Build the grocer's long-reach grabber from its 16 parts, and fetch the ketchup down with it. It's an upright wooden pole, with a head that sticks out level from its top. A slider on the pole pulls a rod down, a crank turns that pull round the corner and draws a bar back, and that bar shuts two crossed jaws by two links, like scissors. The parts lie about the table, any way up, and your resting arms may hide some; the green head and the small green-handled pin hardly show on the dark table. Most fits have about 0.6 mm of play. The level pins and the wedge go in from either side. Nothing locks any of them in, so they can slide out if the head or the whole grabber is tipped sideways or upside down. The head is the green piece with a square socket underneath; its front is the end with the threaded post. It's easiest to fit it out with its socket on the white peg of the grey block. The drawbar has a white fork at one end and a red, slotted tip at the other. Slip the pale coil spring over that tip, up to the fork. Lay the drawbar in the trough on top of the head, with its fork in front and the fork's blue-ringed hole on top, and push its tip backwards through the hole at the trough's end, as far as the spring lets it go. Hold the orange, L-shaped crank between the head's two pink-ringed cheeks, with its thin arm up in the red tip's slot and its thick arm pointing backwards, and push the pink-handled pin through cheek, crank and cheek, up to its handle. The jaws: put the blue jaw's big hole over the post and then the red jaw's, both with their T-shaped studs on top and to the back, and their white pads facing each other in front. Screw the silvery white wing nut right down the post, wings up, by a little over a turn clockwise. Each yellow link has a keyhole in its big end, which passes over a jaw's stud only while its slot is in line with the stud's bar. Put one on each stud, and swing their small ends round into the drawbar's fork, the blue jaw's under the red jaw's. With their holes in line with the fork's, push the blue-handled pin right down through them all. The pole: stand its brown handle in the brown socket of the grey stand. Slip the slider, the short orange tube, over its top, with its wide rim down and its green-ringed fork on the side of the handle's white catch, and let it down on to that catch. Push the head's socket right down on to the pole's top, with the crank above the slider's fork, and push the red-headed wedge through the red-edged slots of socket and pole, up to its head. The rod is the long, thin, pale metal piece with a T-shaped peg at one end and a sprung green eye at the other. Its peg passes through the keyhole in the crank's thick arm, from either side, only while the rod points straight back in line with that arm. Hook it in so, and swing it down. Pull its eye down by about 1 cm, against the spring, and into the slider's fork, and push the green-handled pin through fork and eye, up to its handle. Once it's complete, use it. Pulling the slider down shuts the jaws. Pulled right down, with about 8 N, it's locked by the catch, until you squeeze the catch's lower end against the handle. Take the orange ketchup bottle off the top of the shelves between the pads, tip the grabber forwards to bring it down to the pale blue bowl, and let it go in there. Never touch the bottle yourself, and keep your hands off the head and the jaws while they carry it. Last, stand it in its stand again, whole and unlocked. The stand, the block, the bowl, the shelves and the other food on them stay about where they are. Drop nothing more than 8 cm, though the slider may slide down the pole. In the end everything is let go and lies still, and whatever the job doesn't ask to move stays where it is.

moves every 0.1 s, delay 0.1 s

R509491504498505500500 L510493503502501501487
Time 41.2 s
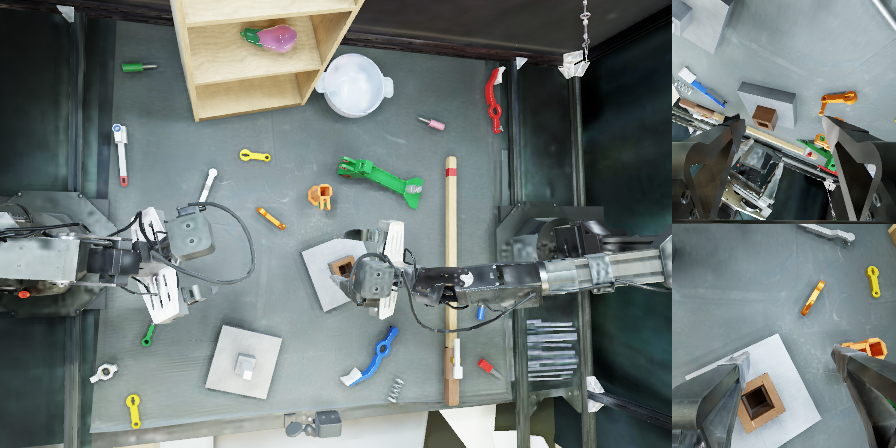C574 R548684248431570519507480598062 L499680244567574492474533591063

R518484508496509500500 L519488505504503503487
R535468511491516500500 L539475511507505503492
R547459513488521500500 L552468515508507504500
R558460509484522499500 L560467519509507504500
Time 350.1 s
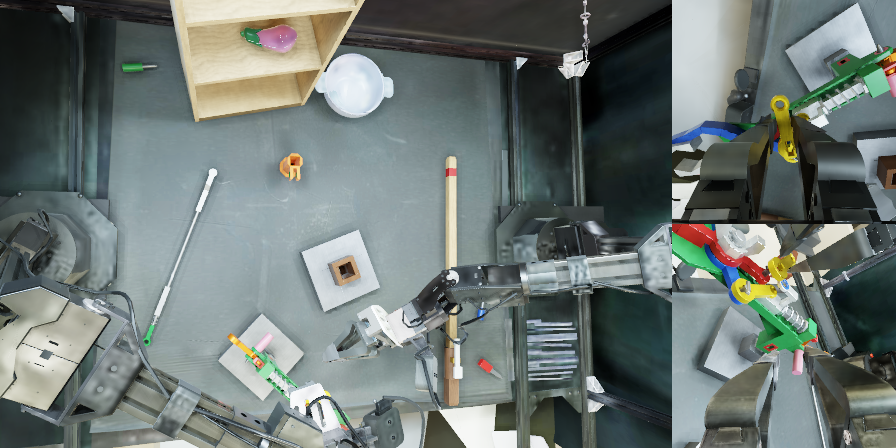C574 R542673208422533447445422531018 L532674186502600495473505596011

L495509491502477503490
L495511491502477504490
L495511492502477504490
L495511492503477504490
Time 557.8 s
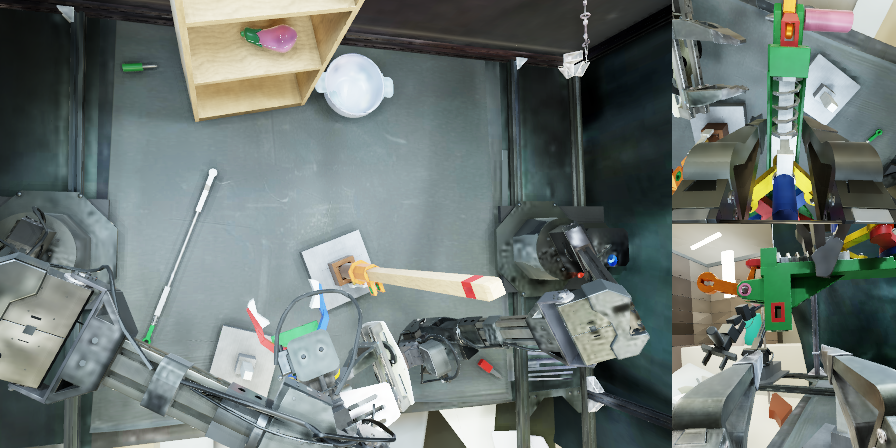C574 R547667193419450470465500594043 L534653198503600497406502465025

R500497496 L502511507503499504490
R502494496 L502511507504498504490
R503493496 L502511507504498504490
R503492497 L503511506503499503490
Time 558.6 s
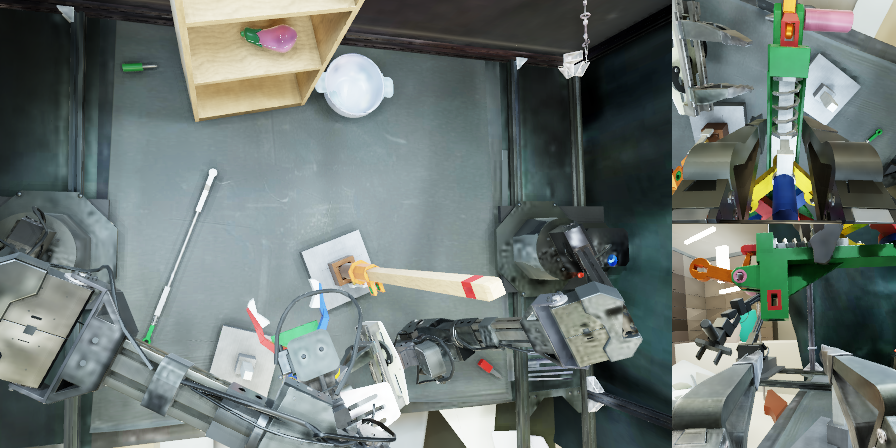C574 R546670193418451471467500594043 L534653198503600497406502465025

R502493498 L502511507503499504490
R501494499 L502512506503499504490
R501494499 L502512507504499504490
R501494499 L502511507503498503490
R501494500 L503512506503498503490
R501494500 L503511506503499503490
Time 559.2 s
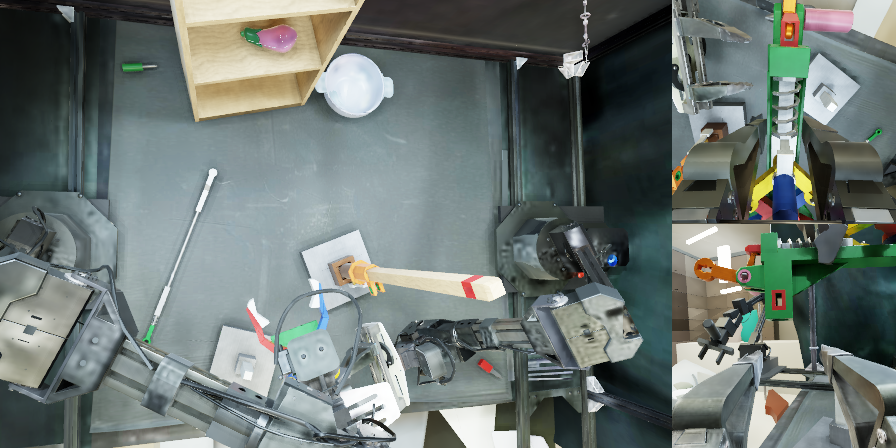C574 R546670192418451470466499594043 L534653198503600497406502465025

R501495500 L502511507504499504490
R501495500 L501512507504499504490
R501495500 L502511507503498504490
R501495500 L502512506503498504490
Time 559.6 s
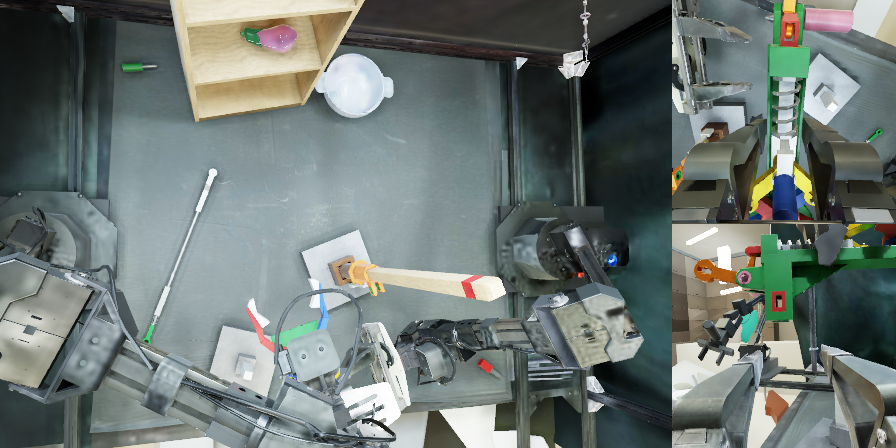C574 R546670192418451470466499594043 L534653198503600498406502465025

R501495500 L503512506503499503490
R501496500 L503512506503499503490
R500498500 L502512506503499504490
L502511507504498504490
L502512507504498504490
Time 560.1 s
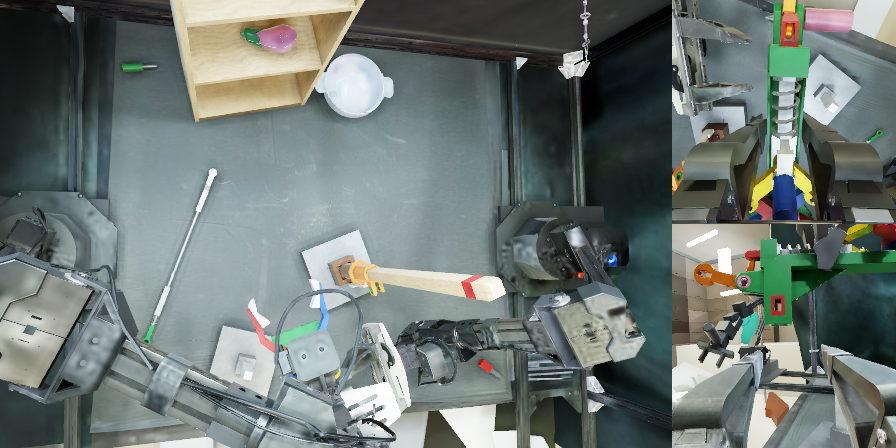C574 R546669192418450471466499594043 L534653198504600497406502465025

L502511506503499503490
L503511506503499503490
L502511506503499504490
L501512506503499504490
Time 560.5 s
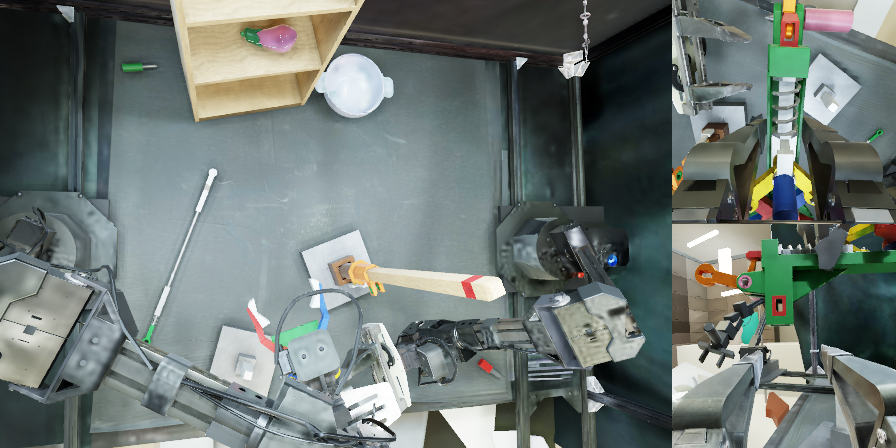C574 R546669192418450470466499594043 L534653198504600498406503465025

L502511506503498504490
L506516510504497505490
L509521514504496506490
L509520514504496505490
L507516511503497504490
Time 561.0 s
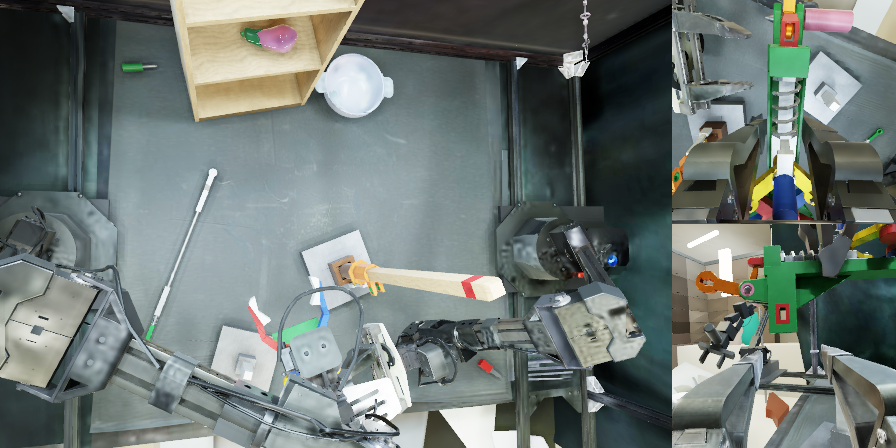C574 R546669192419450470466499594043 L535654199502600498407501463025

L503513507503498504490
L502513506503499504490
L498508502503500503490
L495503498503501502490
L495503498502501502490
L496503500502501502490
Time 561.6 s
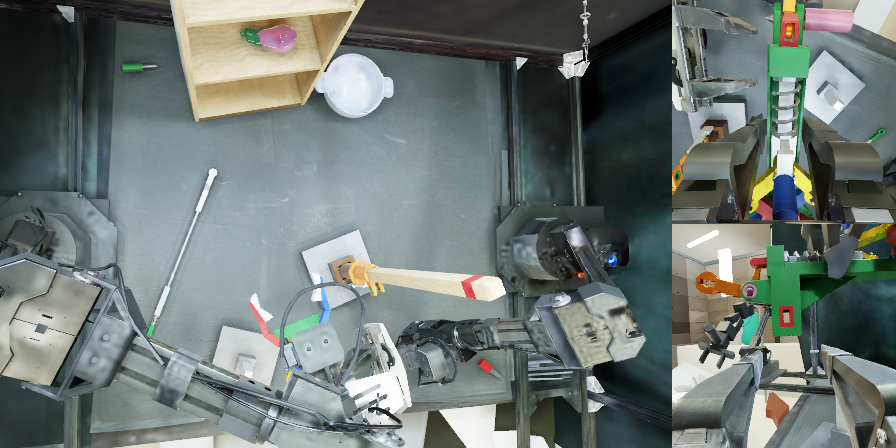C574 R546669192419450470466499594043 L535655200502600498407501463025

L498503502
L499503504
L499503504
L499503504
L499503504
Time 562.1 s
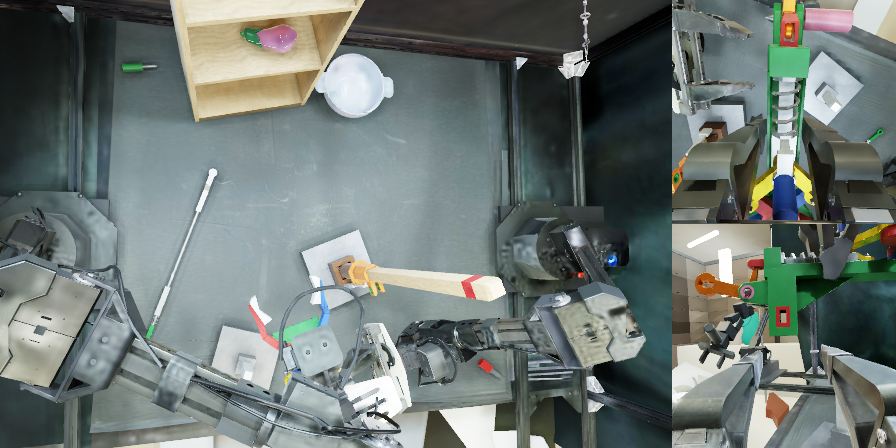C574 R546669192419450470466499594043 L535655199501600498407501464025

L499503503
L500502502
L501503502
L501502501
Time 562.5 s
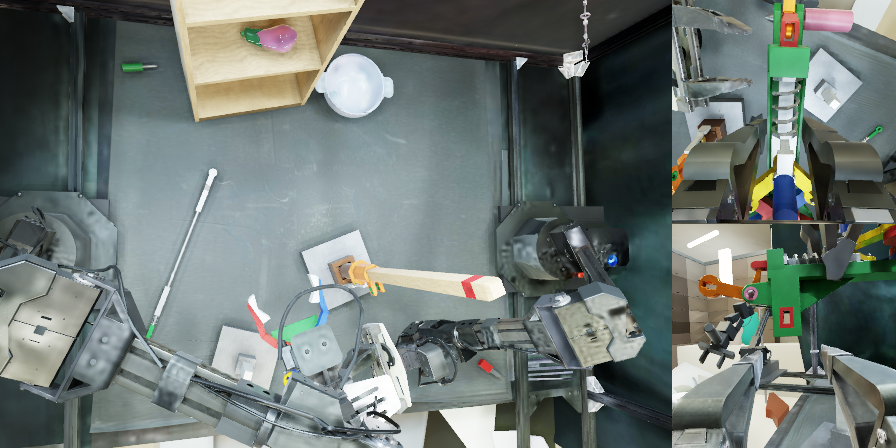C574 R546669192419450470466499594043 L534655200501600499407500464025

L501503500
L501503500
L501503501
L501502501
L501503501
L501502501
L501502501
L501502501
L501503500
L501502501
L501502500
L501503501
L501503500
L501503500
L500503500
L501503500
L500503500
L501503500
R498498499 L501503500
R495496498 L501503500
R491492496500501500500 L500503499
R487489495 L500503499
R485488494500502500500 L500502500
R485488495 L500502500
